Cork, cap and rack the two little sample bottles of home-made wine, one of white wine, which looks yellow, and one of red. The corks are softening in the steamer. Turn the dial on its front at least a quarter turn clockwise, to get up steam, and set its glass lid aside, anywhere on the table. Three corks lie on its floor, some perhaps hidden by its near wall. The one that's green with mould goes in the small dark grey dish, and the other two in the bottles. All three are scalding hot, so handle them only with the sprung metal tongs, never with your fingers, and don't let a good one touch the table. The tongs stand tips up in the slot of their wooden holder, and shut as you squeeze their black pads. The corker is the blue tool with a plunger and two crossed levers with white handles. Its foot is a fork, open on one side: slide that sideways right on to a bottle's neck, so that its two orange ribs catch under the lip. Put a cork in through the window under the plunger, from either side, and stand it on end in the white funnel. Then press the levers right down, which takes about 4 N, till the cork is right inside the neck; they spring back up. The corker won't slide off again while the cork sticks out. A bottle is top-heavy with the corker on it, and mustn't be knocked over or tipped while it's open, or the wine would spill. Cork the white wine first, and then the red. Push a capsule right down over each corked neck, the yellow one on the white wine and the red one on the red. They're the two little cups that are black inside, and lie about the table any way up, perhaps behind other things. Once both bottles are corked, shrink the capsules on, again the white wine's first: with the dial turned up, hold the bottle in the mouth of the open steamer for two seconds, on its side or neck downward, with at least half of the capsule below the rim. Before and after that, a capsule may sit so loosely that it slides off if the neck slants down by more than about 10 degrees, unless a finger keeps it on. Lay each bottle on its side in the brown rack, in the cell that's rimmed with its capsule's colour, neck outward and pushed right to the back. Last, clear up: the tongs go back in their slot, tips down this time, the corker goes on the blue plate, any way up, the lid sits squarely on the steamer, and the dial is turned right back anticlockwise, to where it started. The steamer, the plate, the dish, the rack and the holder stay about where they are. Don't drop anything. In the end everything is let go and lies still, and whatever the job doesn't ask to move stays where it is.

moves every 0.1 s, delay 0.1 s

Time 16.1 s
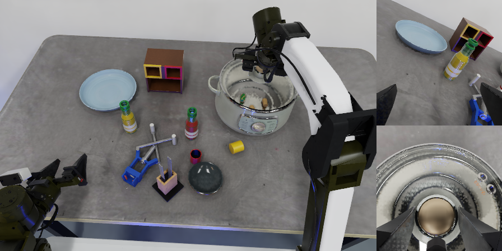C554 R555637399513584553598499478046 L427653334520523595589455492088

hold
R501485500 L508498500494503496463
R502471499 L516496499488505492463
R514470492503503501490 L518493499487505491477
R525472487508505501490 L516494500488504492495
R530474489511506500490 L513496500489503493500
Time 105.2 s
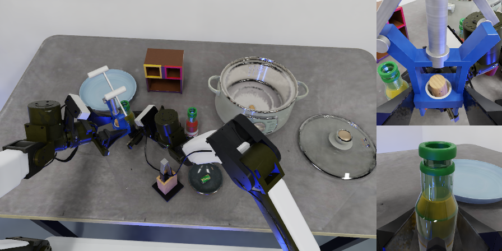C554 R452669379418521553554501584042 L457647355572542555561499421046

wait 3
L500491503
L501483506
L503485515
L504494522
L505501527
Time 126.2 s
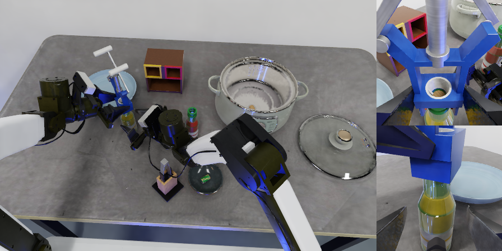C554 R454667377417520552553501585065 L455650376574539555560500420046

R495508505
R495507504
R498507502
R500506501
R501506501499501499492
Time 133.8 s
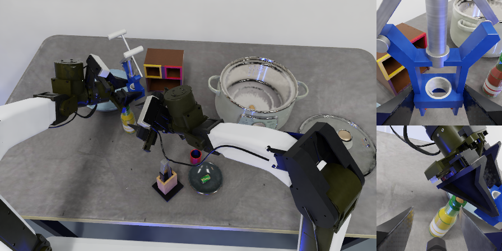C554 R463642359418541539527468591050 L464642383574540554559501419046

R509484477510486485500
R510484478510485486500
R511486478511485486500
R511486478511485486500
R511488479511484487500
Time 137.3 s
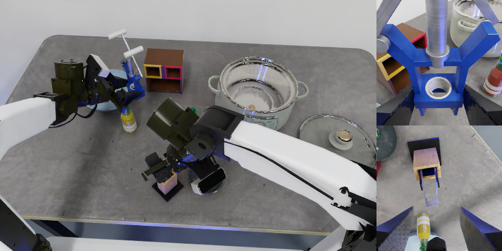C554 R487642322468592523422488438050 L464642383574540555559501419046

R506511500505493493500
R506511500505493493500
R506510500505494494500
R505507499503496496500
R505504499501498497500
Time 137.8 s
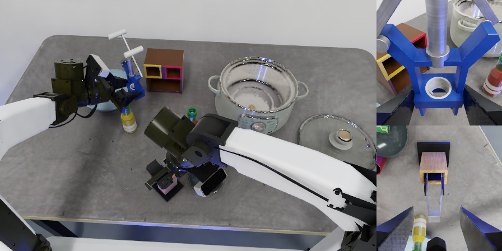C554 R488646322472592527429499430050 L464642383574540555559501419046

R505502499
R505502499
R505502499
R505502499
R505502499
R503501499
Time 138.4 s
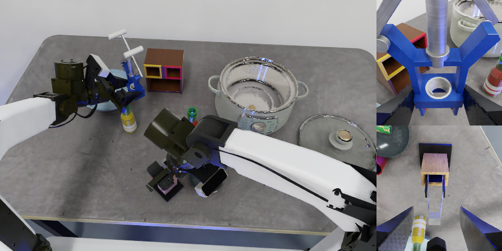C554 R489646322472592527429499429050 L464642383574540555559501419046

hold
hold
hold
hold
R497510503
R495519506
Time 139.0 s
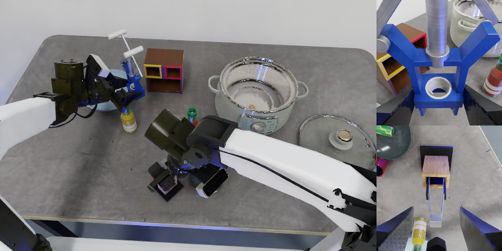C554 R489647322473593527429500429050 L464642383574540555559501419046

R495516505
R494513504
R493513504
R494515504
R495513504
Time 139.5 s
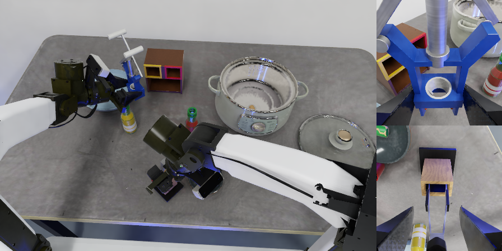C554 R488654324474593527429501429050 L464642383574540555559501419046

R495510503
R496509503
R497507502
R497507502
R496507502
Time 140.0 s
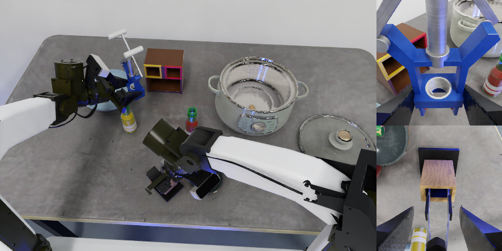C554 R487658325474593527429501429050 L464642383574540555559501419046

R496508502
R497507501
R498504501
R499502500
R499501500500500500477
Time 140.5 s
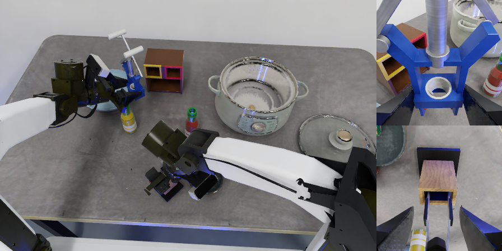C554 R486660326474593527429501429050 L464642383574540555559501419046

R499501500500500500477
R499501500500500500488
hold
hold
hold
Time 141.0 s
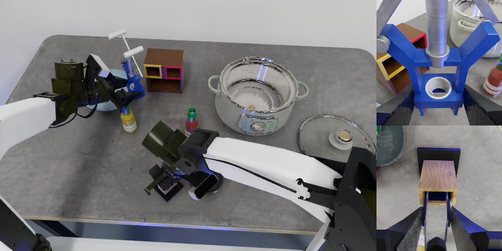C554 R486660326474592528429501429030 L464642383574540555559501419046

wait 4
R500487499
R500473499
R500464500
R501462500
R503463501500501502500
R504463502500502503500
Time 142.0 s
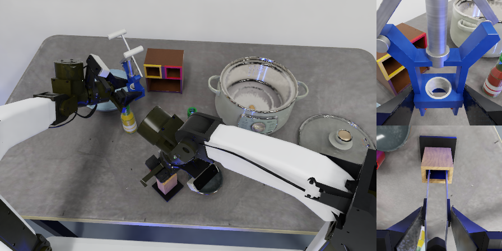C554 R485648326474593527429501429030 L464642383574540555559501419046

R512475509502504509500
R518487516503507514500
R519491521505508517500
R516490522506507519500
R508491514495523521500
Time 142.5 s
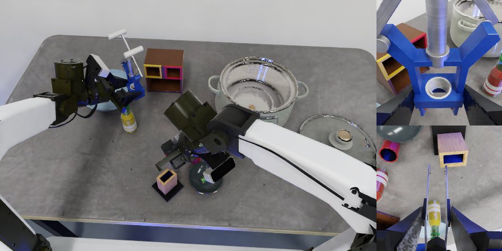C554 R493641332463586534423492436030 L464642383574540555559501419046

R500492506483538523500
R496495500475547524500
R498495500473549524500
R499495501472550524500
R499495501472551525500
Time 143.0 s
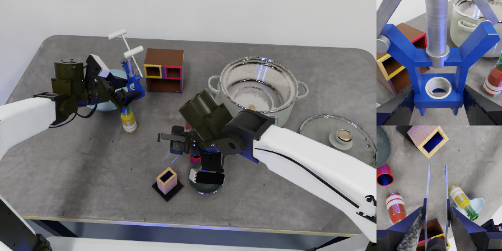C554 R494640334458583537411455498030 L464642383574540555559501419046

R498495501472551525500
R498495501472551525500
R498494501472551525500
R498494502472551525500
R497494502472551525500
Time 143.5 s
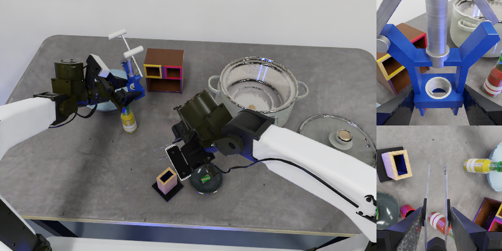C554 R494640335458583537462447576030 L464642383574540555559501419046

R497494502472551525500
R498493502472551525500
R498493502472552525500
R497493502472552526500
R497493502473551525500
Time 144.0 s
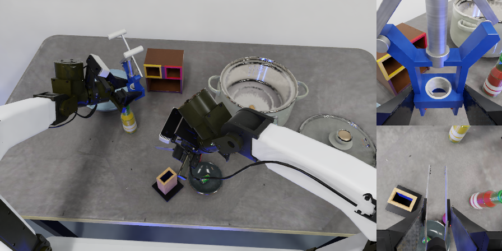C554 R495640335458583536547486587030 L464642383574540555559501419046

R497493502473551525500
R497493503473551525500
R498493503473551525500
R498493503473551525500
R498493503473551525500
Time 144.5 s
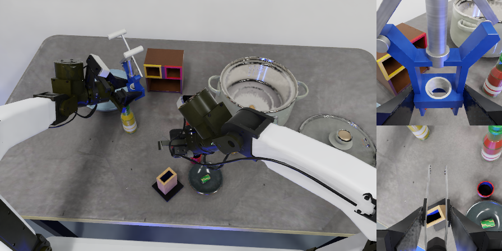C554 R495641335457583535590542512030 L464642383574540555559501419046

R498493504473551525500
R499493504473552524500
R499494504473552524500
R500494503473551524500
R500494503474551524500
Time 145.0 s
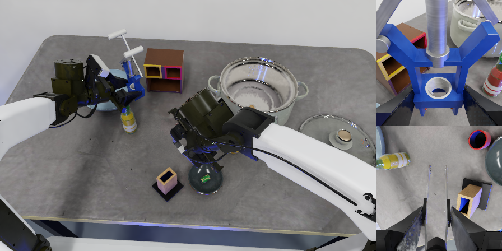C554 R495641334456583535553556436030 L464642383574540555559501419046

R500494503473551524500
R499495503473551523500
R499495503473551523500
R500495503473551523500
R511493513481537516500
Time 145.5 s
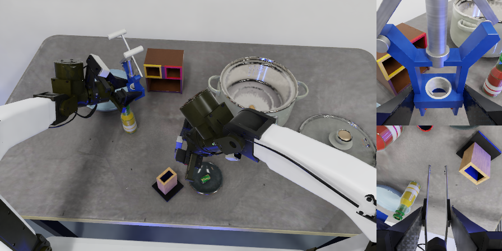C554 R494640334456582536470524408030 L464642383574540555559501419046

R521491523490522508500
R526490528495513504500
R525487526497509502500
R524485525498508501500
R524484525499507501500
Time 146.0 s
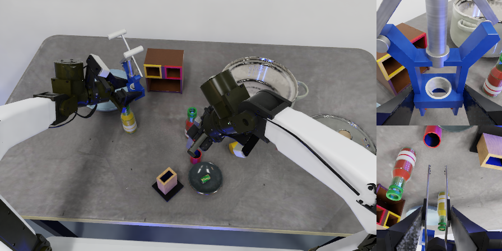C554 R505637344460583538439507421030 L464642383574540555559501419046

R525483525499506500500
R525482524500506499500
R524482523501506499500
R524483523501506498500
R525483525501506498500
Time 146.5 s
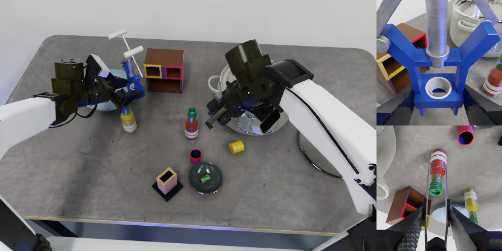C554 R518629357467585542429506430030 L464642383574540555559501419046

R526484524500506498500
R527487524500506498500
R527489524500507497500
R527491525499507497500
R528497525498508497500
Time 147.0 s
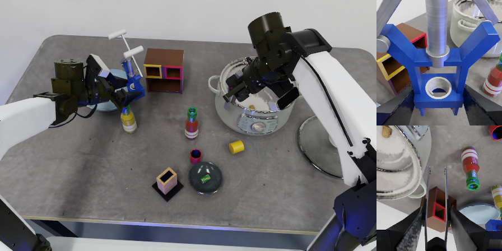C554 R531624369474586544421508439030 L464642383574540555559501419046

R529503525497509498500
R527506524497510498500
R525512522497510499500
R523518520496511499500
R521519518496510500500
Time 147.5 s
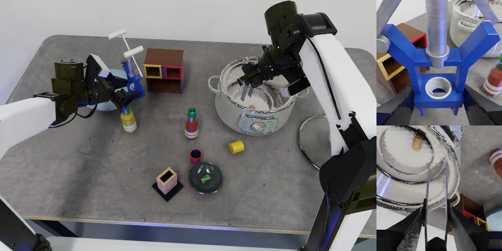C554 R542629379482590541414506450030 L464642383574540555559501419046

R514511512498507500500
R510508510499506501500
R508509509500506501500
R509511509499506501500
R507510507499505501500
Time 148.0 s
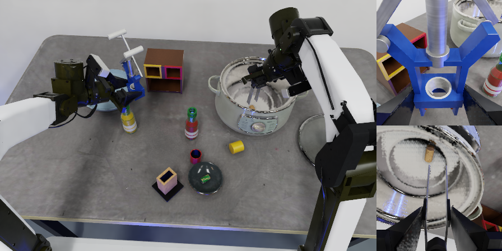C554 R548637384486592537408502460030 L464642383574540555559501419046

R506508506499504501500
R505505505
R505505505500502500500
R504505504500503500500
R504506504499503500500
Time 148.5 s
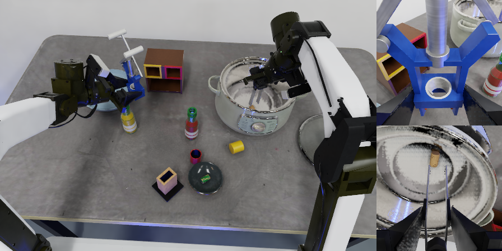C554 R550641385487592536407501463030 L464642383574540555559501419046

R504505504
R504502503
R502498502
R502498502
R501498502
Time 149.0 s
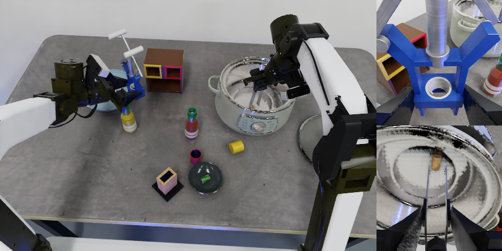C554 R551643386487593535406500465030 L464642383574540555559501419046

R501498502
R501498502
R501498501
R501498501
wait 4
R500503500
R500506500
R500507500
R500507500
R500507500
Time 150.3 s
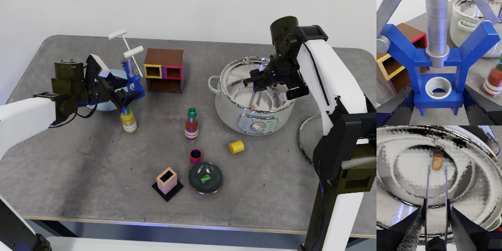C554 R551644387487592536406500465030 L464642383574540555559501419046

R500507499
R500507499
R501507499
R500506499
R500507499
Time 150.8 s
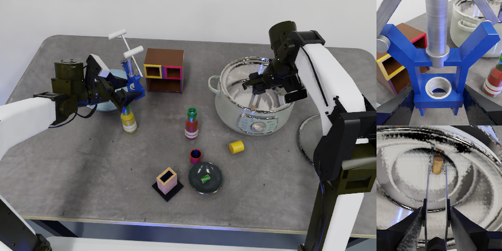C554 R551647387487593536406500465030 L464642383574540555559501419046

R500508499
R500507499
R500507499
R500507499
R500506499
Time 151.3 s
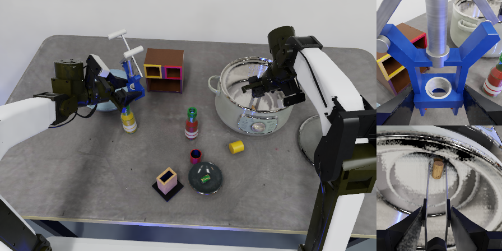C554 R551650387487592536406500465030 L464642383574540555559501419046

R500507499
R500510499
R500511499
R500500500500500500500
R500500500500500500500
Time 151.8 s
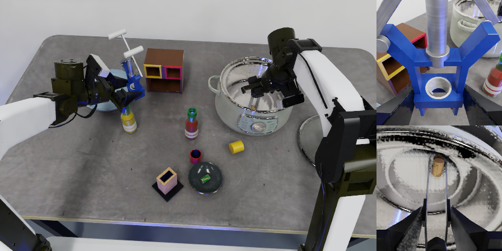C554 R551651388486591538406501465030 L464642383574540555559501419046

hold
hold
hold
hold
R500502500500500500471
R500502499500500500471
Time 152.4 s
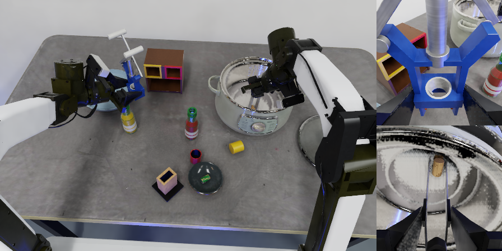C554 R551651388486591538406501465028 L464642383574540555559501419046

R500501499499500500474
R500501499499500500474
R500501499499500500474
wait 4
R500490500 L500498485499504500490
R500480499501499499490 L500497469498508500490
R499473499 L502498459497512499490
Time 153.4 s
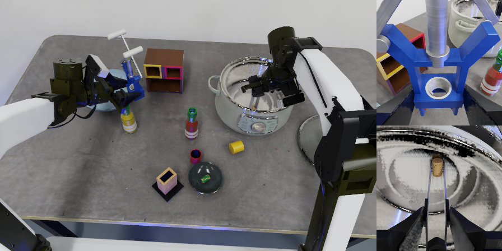C554 R551648388486592537406500465027 L464640378576540552556500417046

R497476498505495496490 L501503458497513500490
R495482495507491494490 L501505458497513500490
R495485494508489493490 L501505457496513500490
R494486495511488491490 L501505469497510500490
R493487495513486489490 L501506480498507500490
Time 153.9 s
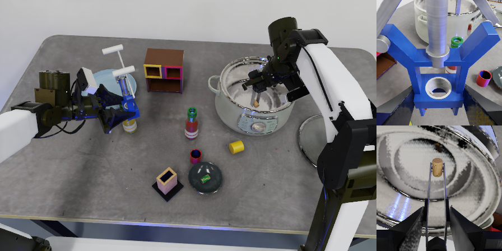C554 R549641385489590543412511455027 L463640361584542536541496409046

R492487495514484489490 L501506487498505500490
R493486495515484489490 L501505488498504499490
R492486495515484489490 L501504488499504499490
R491486495515484489490 L501504487499504499490
R491487495515484489490 L501504487499504499490
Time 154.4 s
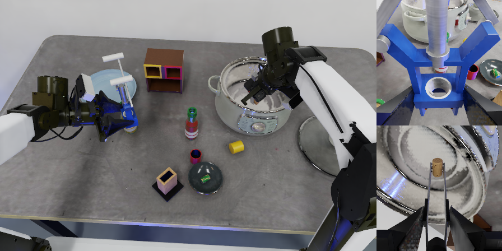C554 R545638381491582556429534439027 L463642357585542532537496407046

R491487495515485489490 L501504487498504499490
R491488494515485489490 L501504488498505499490
R492488494515484489490 L501505487498505499490
R492488494516484489490 L501505487499504499490
R491488493516484489490 L501504487499504499490
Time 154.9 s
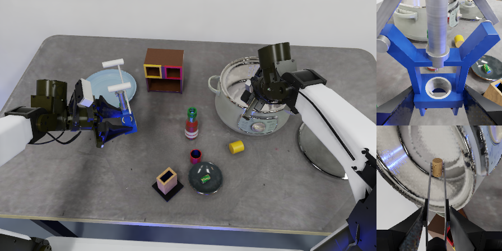C554 R542637376489574567450553432027 L463643353586542527532495406046

R490488493516484490490 L501503488498505499490
R490489493516484490490 L501504487498505499490
R489489492516484490490 L502504488499504499490
R488490491516483490490 L502504488499504499490
R489490491516483491490 L502505488499505499490
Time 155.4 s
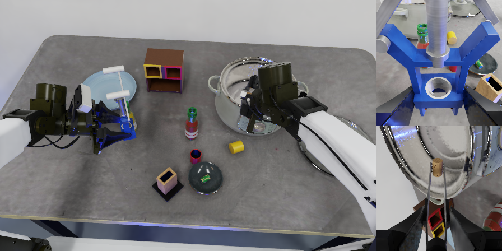C554 R538636371482563576477572434027 L462644349587543523528495404046

R488491491516483491490 L502505487499505499490
R488492490516483491490 L502505487499505499490
R488492490517483491490 L502506487498504499490
R488493489517483491490 L502505487498504499490
R487493489517483492490 L502505487498505498490
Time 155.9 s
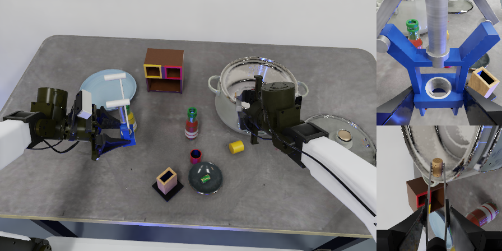C554 R533638365468551580506585448027 L463646345588544519523495403046

R487493489517483492490 L502505487499505498490
R488493488518483492490 L502505487499505498490
R487495487518483492490 L502505487498504499490
R487496487517483492490 L502504487498504499490
R487495488518483492490 L502505486498505498490
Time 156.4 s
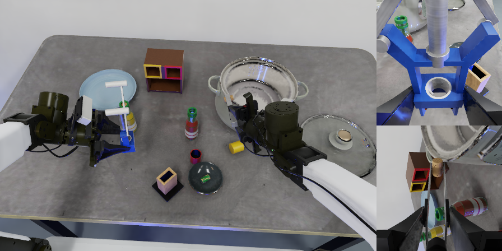C554 R528641359454542578529591469027 L463648341588544514518495402046

R487495487518483492490 L502505487499505498490
R488496486519483492490 L503505486499505498490
R489496487519484492490 L503505487499504498490
R489496487519484492490 L503504487498504498490
R489497486519484492490 L503503487498505498490
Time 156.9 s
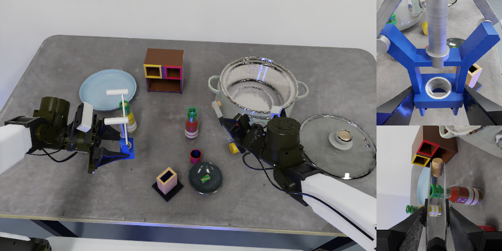C554 R523644354441534573544590493027 L463650338589545510514496401046

R488498485519484493490 L503503486499505498490
R488498485519484493490 L503504486499505498490
R488498485519484493490 L503504486498504498490
R488498485520484493490 L503504486498504497490
R488499484520483493490 L503503486498504497490
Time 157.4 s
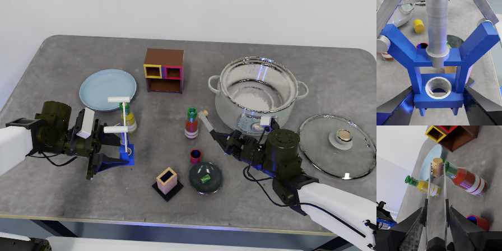C554 R518648347428529563553582523027 L463652334589545506508497400046

R487498483520483493490 L503503487499505498490
R487498482520483494490 L503503486499505498490
R487499482520484494490 L503504486498505498490
R486499482520484494490 L503503486498504497490
R486499482520484494490 L503503486498504497490
